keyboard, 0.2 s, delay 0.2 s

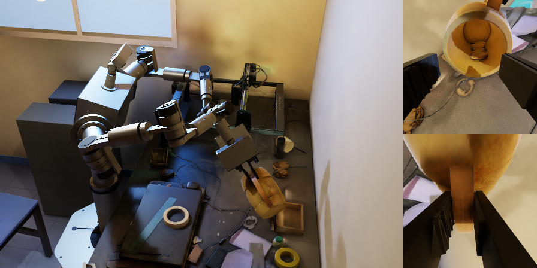R 202 1047 1229, 53 79 -31, 85 -48 23, 19. L 196 1080 1352, 50 54 -68, -86 23 -45, 72. Camera 1265, 0 56 83, 100 0 0

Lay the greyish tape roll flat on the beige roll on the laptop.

R> x19 L> a12 f6 w35 i2 q2 j7
